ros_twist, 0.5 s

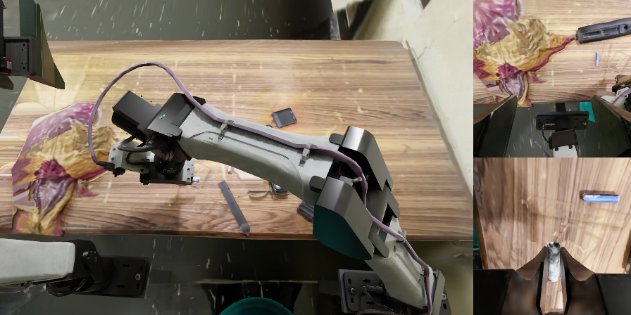R 205 152 61, -4 36 -93, 99 13 1, 13. L 278 355 295, 46 -2 -89, 1 -100 3, 87. Camera 8 0 594, 44 5 -90, 6 -100 -2

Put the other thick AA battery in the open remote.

right_twist: {linear: {x: 0.046, y: -0.151, z: -0.001}, angular: {x: 0.17, y: -0.04, z: -0.95}}
right_gripper: {position: 0.000}
left_twist: {linear: {x: 0.000, y: 0.000, z: 0.000}, angular: {x: 0.00, y: 0.00, z: 0.00}}
left_gripper: {position: 0.087}
